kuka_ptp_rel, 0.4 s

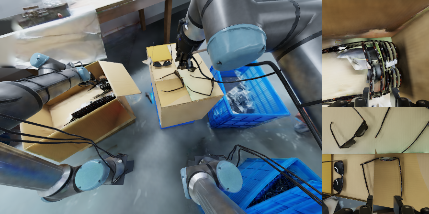R joints 100 -103 92 -101 -88 -94, 451 -79 795, 34 10 -93, -90 -24 -36, 34. L joints 107 -70 103 -137 -111 -191, 594 529 492, 32 -28 -91, 36 -85 39, 34. Camera 69 -3 1108, 45 1 -89, 1 -100 0

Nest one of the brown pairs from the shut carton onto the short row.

R: GRIP(34.0)
L: PTP_REL {A1 2.31, A2 -3.57, A3 -4.60, A4 9.07, A5 -1.38, A6 2.22}
